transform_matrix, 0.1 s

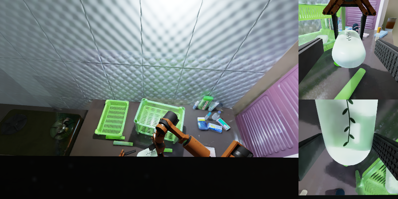R 268 -50 110, -1 1 -100, 94 34 -1, 66. L 222 64 143, 37 -92 -13, -93 -38 1, 71. Base. Camera 57 -1 944, 59 0 -81, 1 -100 0
right matrix: -0.337 0.941 -0.009 0.268 0.941 0.337 0.006 -0.050 0.009 -0.006 -1.000 0.110; gripper: 0.066
left matrix: 0.055 -0.926 0.374 0.222 -0.121 -0.377 -0.918 0.064 0.991 0.005 -0.133 0.143; gripper: 0.071
base: 0.000 0.000 0.000

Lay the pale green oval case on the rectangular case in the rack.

right matrix: -0.337 0.942 -0.008 0.268 0.942 0.337 0.005 -0.050 0.008 -0.006 -1.000 0.110; gripper: 0.059
left matrix: 0.068 -0.920 0.387 0.222 -0.122 -0.392 -0.912 0.055 0.990 0.015 -0.139 0.138; gripper: 0.073
